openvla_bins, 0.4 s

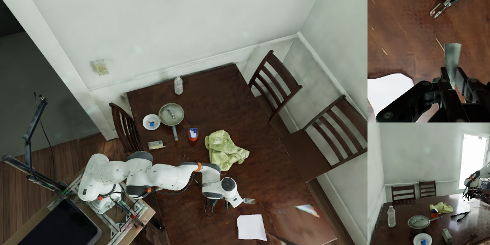R 273 466 1503, 15 47 87, 15 -88 45, 17. Camera 1692, 0 -45 -89

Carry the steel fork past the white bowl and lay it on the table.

86 53 135 129 108 89 0
